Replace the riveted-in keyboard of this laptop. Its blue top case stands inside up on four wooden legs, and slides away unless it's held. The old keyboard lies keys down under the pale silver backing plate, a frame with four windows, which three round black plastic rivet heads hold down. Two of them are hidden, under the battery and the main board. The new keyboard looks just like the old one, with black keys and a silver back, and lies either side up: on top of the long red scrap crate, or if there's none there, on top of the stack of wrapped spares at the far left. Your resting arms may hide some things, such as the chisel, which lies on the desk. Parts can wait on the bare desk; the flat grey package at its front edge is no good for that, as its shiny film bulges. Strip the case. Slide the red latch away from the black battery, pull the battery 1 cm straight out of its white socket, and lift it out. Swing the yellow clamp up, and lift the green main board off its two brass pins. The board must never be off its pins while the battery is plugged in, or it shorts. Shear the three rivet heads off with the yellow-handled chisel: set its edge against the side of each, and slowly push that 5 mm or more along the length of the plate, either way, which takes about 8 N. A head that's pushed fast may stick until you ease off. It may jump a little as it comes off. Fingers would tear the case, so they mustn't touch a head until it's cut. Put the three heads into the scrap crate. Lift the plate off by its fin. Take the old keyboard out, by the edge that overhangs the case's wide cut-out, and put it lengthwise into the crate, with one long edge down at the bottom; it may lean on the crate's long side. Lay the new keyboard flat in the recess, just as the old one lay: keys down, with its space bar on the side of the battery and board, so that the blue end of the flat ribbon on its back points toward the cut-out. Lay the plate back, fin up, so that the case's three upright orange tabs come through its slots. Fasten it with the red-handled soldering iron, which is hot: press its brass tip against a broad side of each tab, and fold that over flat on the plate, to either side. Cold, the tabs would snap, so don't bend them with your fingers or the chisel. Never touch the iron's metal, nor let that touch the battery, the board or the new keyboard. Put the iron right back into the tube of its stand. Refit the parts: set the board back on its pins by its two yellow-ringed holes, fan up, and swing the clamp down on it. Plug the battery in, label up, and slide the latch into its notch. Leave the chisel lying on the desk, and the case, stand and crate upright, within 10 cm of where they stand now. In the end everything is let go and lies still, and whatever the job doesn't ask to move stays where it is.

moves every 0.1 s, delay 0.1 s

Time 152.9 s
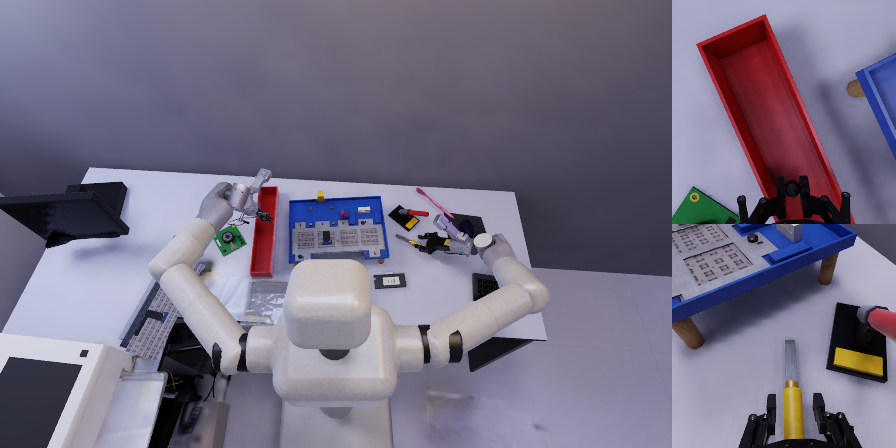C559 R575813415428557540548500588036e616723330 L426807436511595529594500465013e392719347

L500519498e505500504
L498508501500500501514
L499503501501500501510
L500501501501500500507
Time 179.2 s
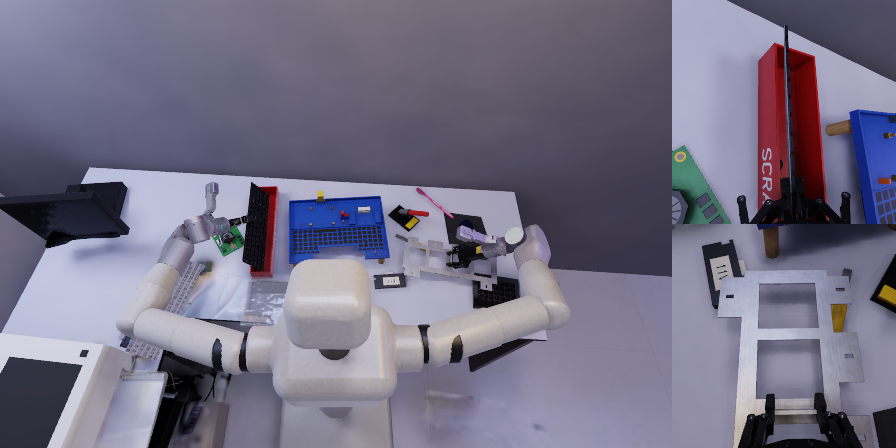C559 R600805392436576513519500598038e622716318 L416798430542570558585447502004e373732317

L505511500e503510500
L505505500
L502502500500500498515
L500502501500500497515
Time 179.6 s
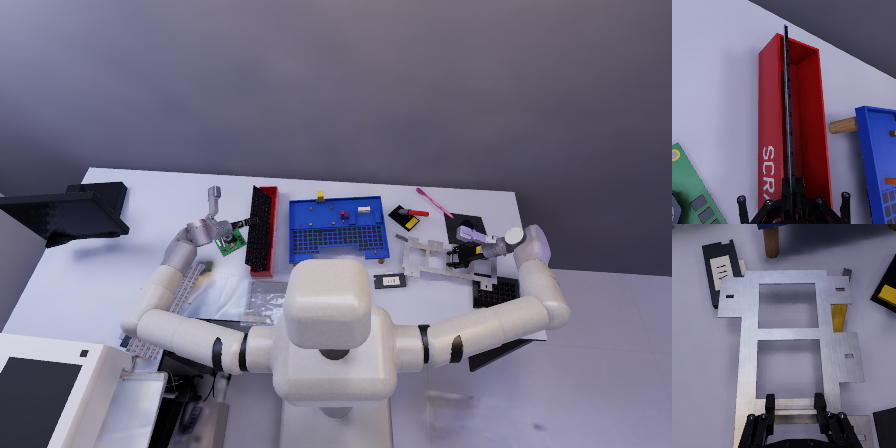C559 R600805392436576513519500598038e622716318 L418801430544569558584445502005e374735317

L500502501500500498512
hold
L502501500
hold
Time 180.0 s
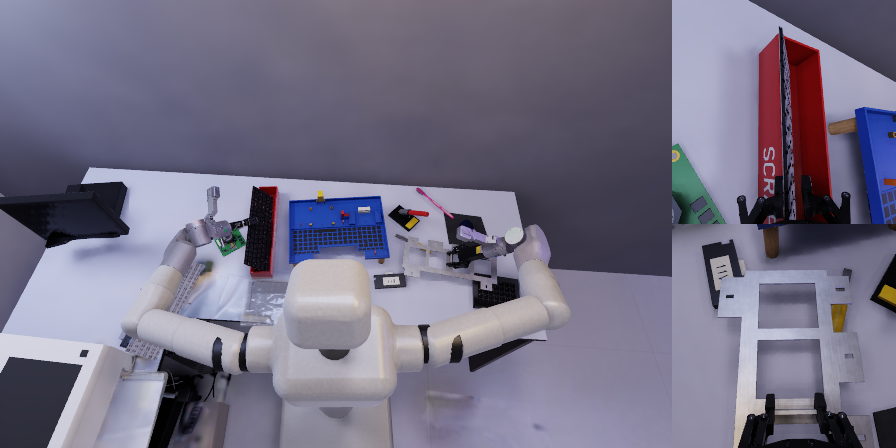C559 R600805392436576513519500598038e622716318 L417801431544568558583444502017e374735318

hold
hold
hold
hold
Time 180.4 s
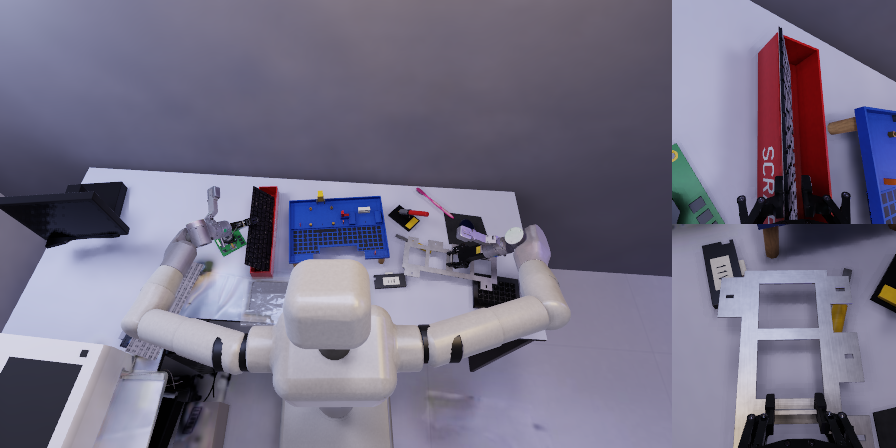C559 R600805392436576513519500598038e622716318 L417801430545568558583444502017e374735317

hold
L498496497500500500507
L496493494500500500507
L489484486500500500505
L483478481
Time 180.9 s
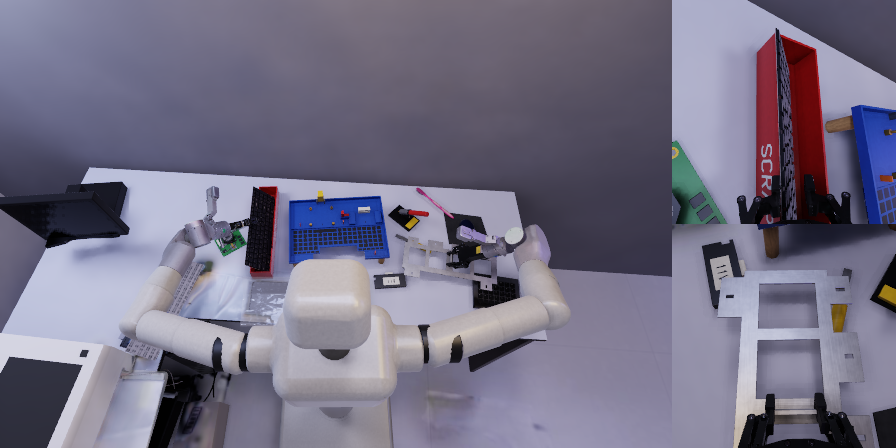C559 R600805392436576513519500598038e622716318 L416798428545568557583444502023e373732314

L481486478501497507500
L484498477502495514500
L487506469503495520500
L484507463504495525500
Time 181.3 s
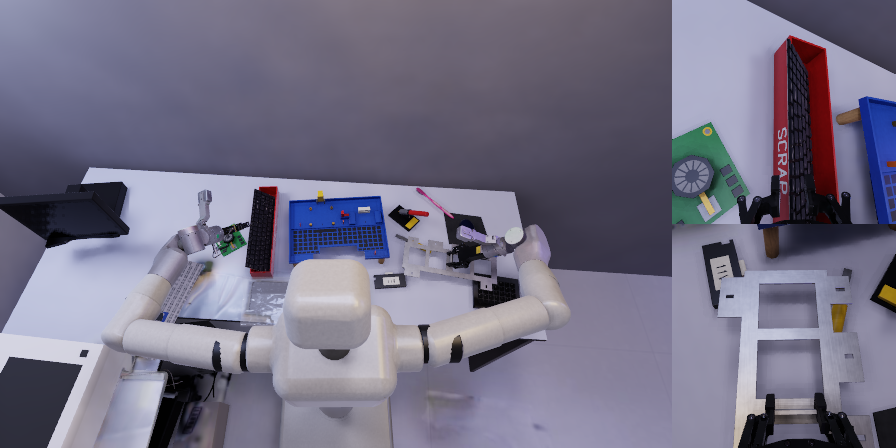C559 R600805392436576513519500598038e622716318 L409795420529572563591459506023e369725306

L484508462503496524505
L487507466502497522505
L487507470502497520507
L490506473501498517500
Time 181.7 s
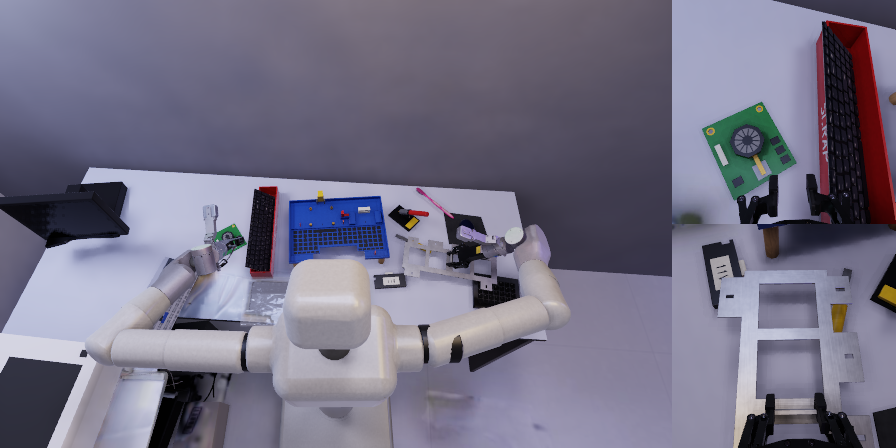C559 R600805392436576513519500598038e622716318 L402797407500574568599491510029e367719298

L487507472501498518505
L485506472502498520500
L484509466501499523505
L483510462501499525500
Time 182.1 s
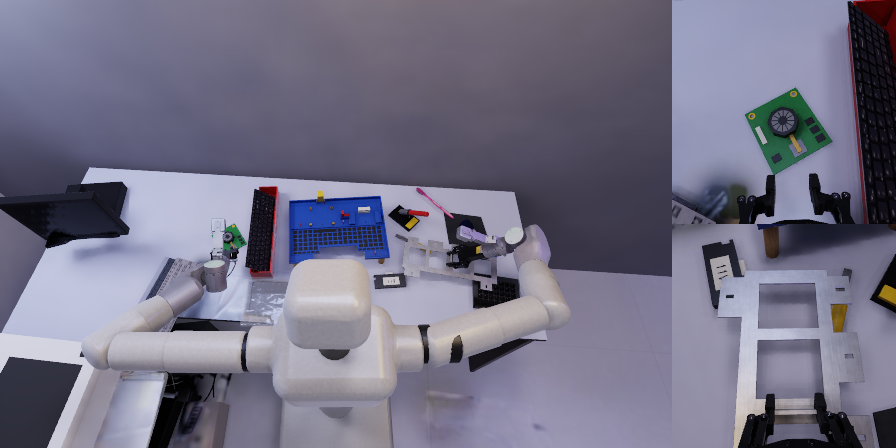C559 R600805392436576513519500598038e622716318 L395798397476568570597521513034e367717296

L482511459500500527500
L483512459499500527500
L484512459498501526500
L484513459498501525500
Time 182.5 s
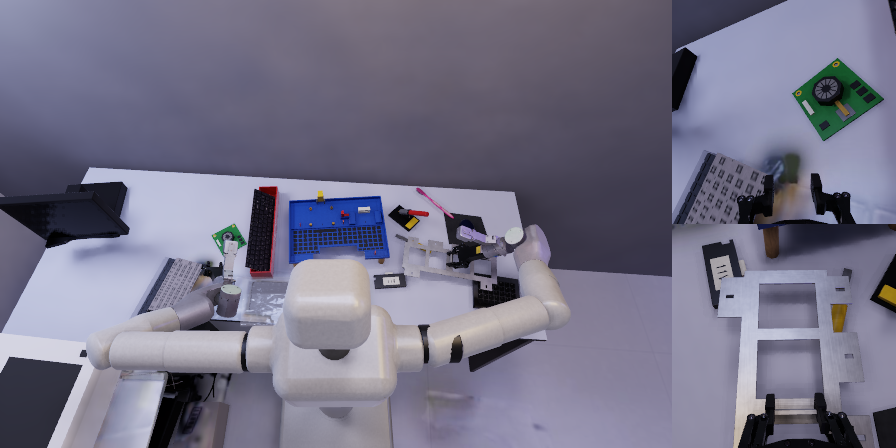C559 R600805392436576513519500598038e622716318 L386800382451551571581557515036e367720296

L483512462497503522500
L492511476497501513500
L489507476498499515500e512545443
L485505470499499522500e521558422
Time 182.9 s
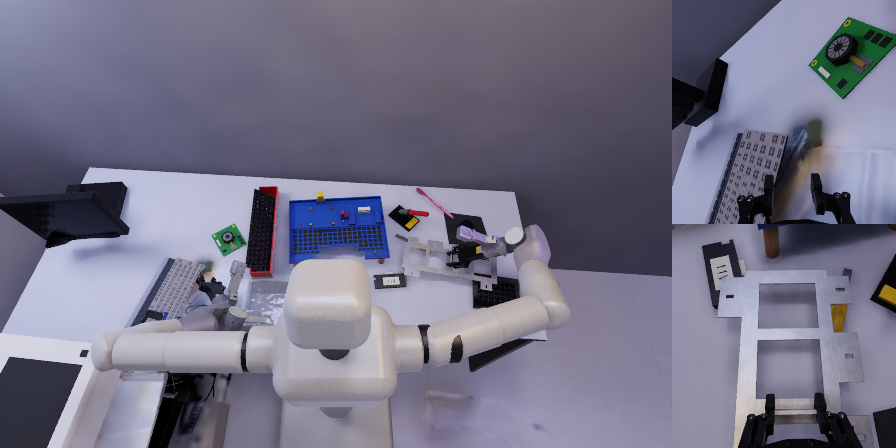C559 R600805392436576513519500598038e622716318 L384802375446541574568572510036e368727293

L472509451497497529500e528558409
L451510430496494539500e534548399
L439510417494493546500e539535398
L439512409491493547500e541521407
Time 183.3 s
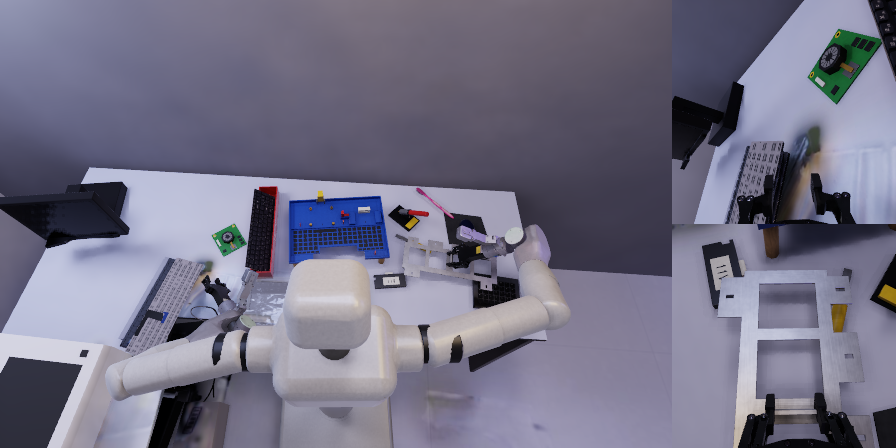C559 R600805392436576513519500598038e622716318 L381802368440521577544589511036e375740276

L452516414489495541500e538510427
L474515442491497525500
L486508468495499516500
L493502486498500508500
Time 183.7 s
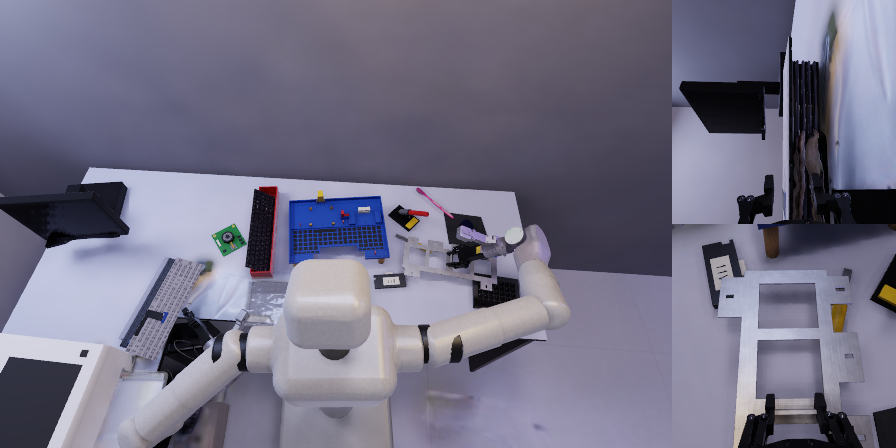C559 R600805392436576513519500598038e622716318 L369806343432501574502600501036e385744255

L496502493
hold
hold
hold
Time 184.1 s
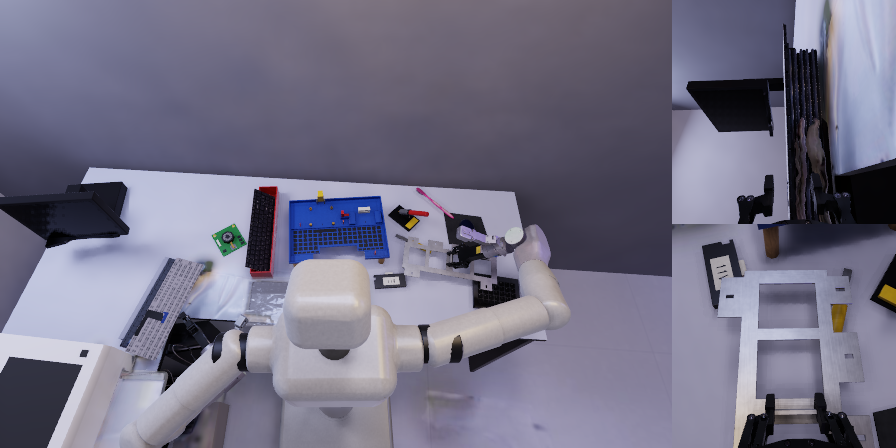C559 R600805392436576513519500598038e622716318 L368807342432500573500600500036e387745254

hold
L491499512
L482499523
L481496524501500501488e502506503
L486497517500500501488e507508496
L491500506500499500468
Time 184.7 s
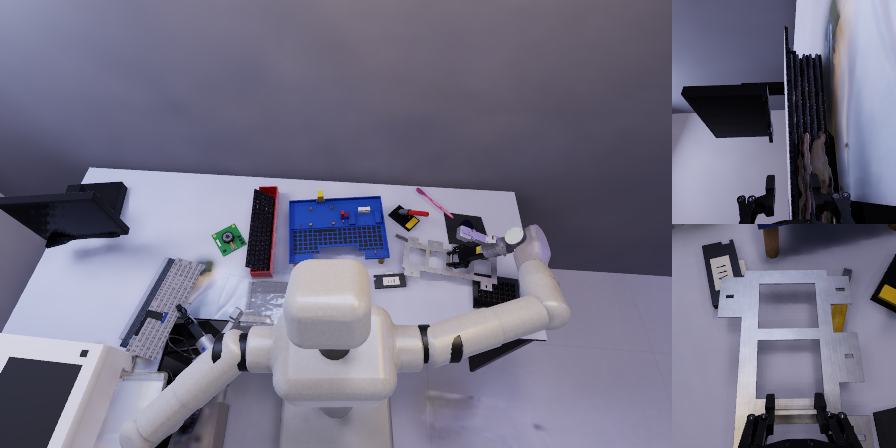C559 R600805392436576513519500598038e622716318 L362807349432501573501600500026e386746255

L495500502500499501474
L499500500500499500485e507505494
Le507504494
L500498499
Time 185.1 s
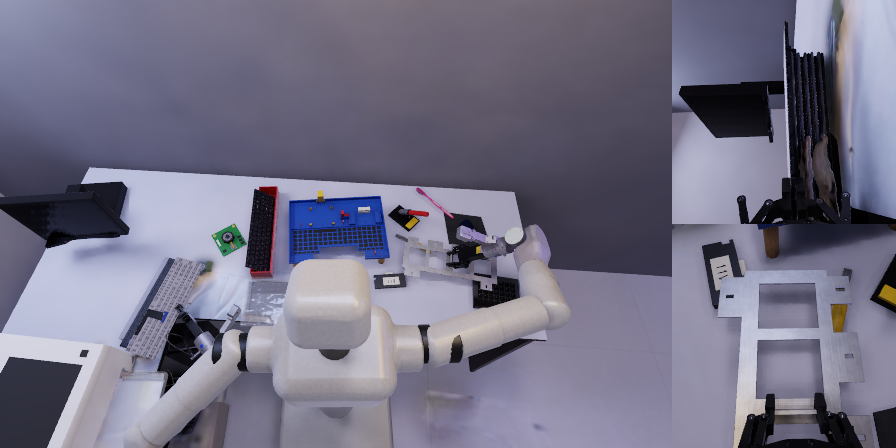C559 R600805392436576513519500598038e622716318 L361807350431500573500600500004e388747254

L500495500
L500483500
L499472500e504486485
L500480501e506492487
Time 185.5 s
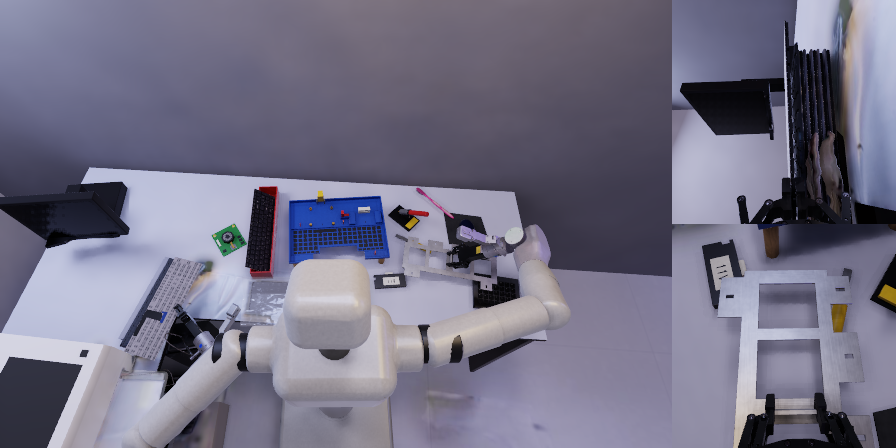C559 R600805392436576513519500598038e622716318 L361801350432501573501600499004e389745252

L499492498
hold
hold
hold
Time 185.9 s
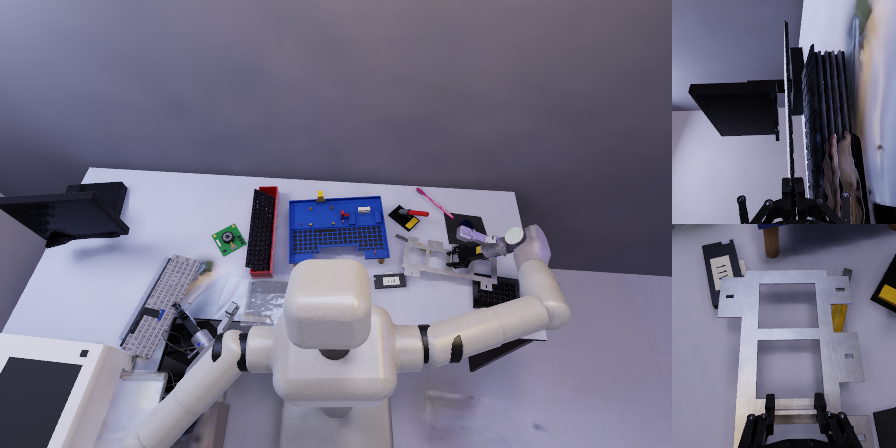C559 R600805392436576513519500598038e622716318 L361799350431501572501600499004e389743250

hold
L515498506500504500497
L530497512500508500497
L549495519499513499497
L559492524499516499497e496502506
L564490526499517499497e495504508
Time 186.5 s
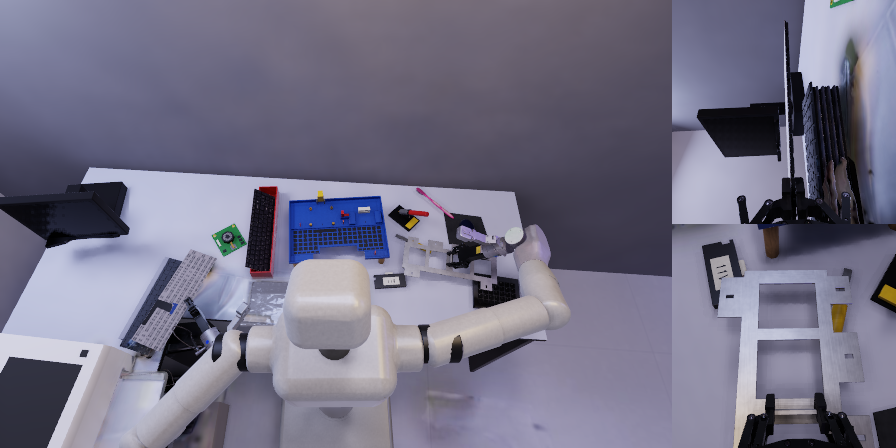C559 R600805392436576513519500598038e622716318 L378797357444502583500600498004e387743252

L562489524499515498497
L563488525499516498497
L564486526500517498497
L564486525500516499497
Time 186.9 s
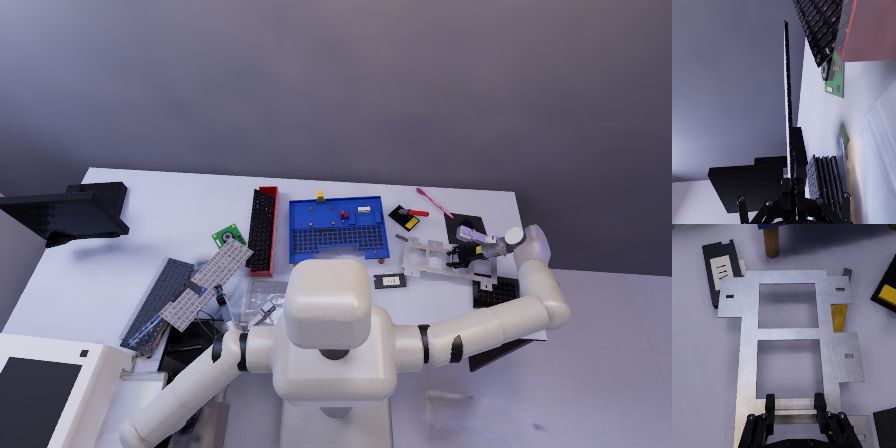C559 R600805392436576513519500598038e622716318 L403793366463505593502600495004e384745258

L564485525500516499497
L564485526500517498497
L563485526500517498497
L563485526500516499497e501519528
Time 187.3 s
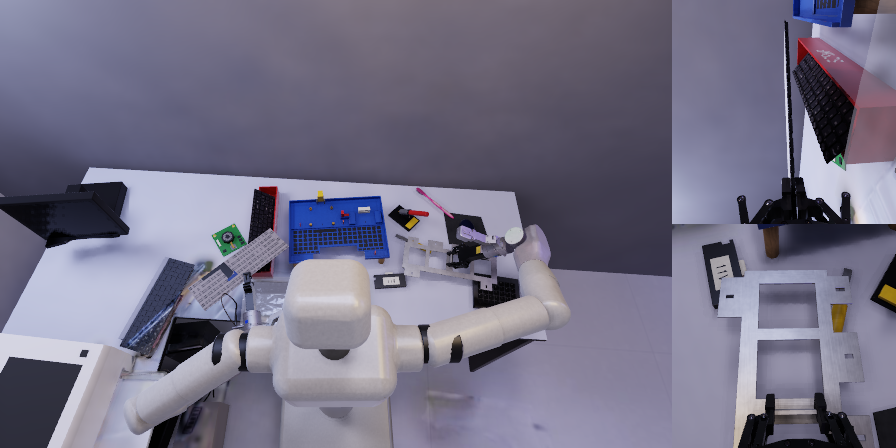C559 R600805392436576513519500598038e622716318 L428789376485507599502600493004e382751269

L564486526500516499497e505522528
L563488525500516498497
L564489525500516498497
L564492526501516498497
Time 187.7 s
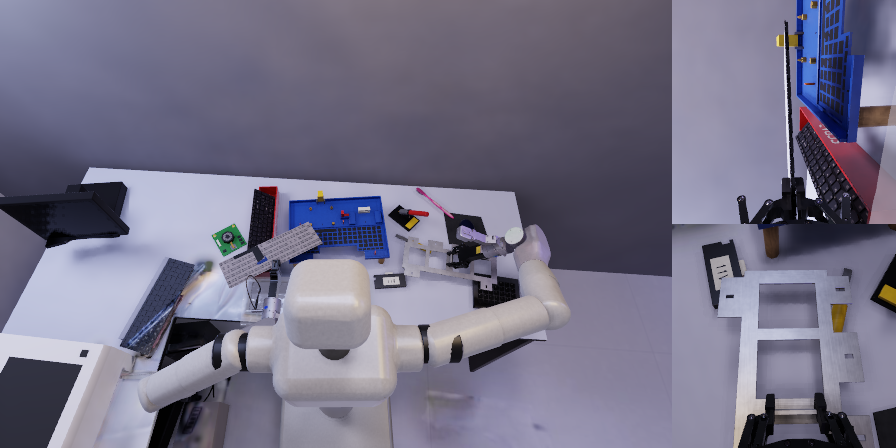C559 R600805392436576513519500598038e622716318 L453786385508510599502599490004e384759281

L565494526501516498497
L563498526500516499497e523526529
L564500526500516499497e525524530
L562506525500515498497
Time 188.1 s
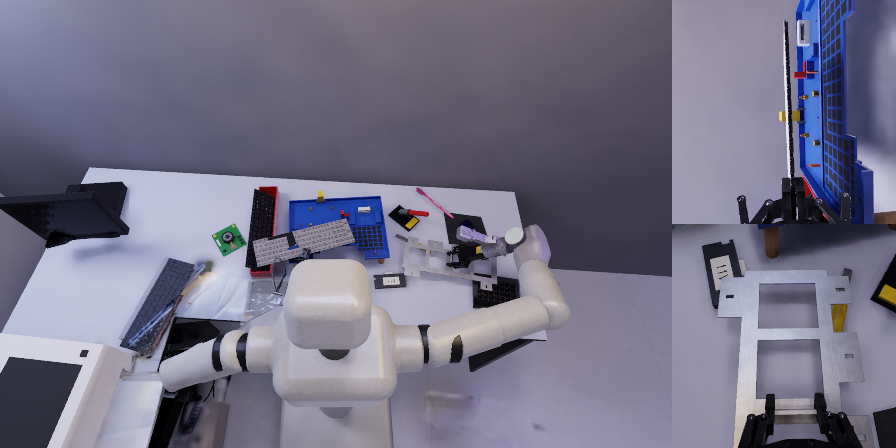C559 R600805392436576513519500598038e622716318 L479786395530511595501599488004e392768294

L563508525500516498497
L549509520500512499497
L536507516501509500497
L519515508500505500497
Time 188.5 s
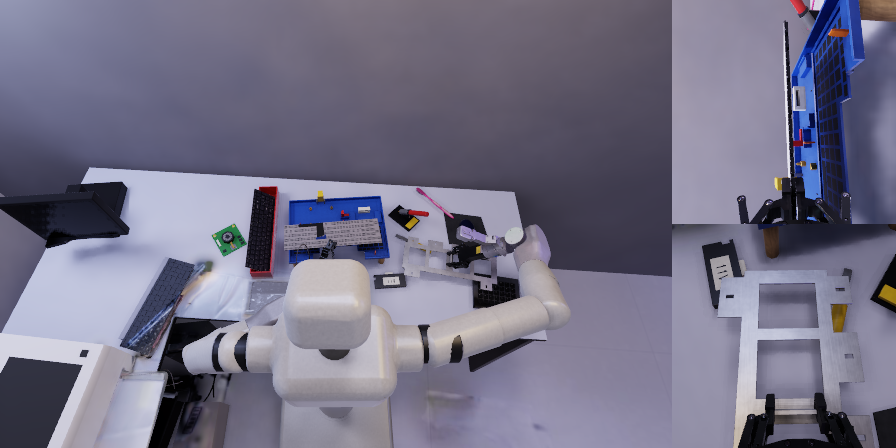C559 R600805392436576513519500598038e622716318 L499790403547511588501599488004e400774303

L506521503
L501516500
L501507499
L502500499
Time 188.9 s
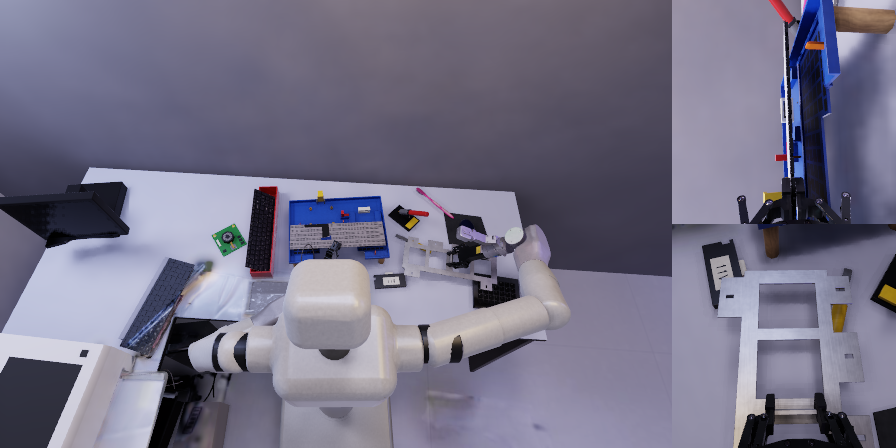C559 R600805392436576513519500598038e622716318 L500796404548511587500599487004e403776304

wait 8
L501501497500499500497
L503503494500498500497
L503510494
L501515497
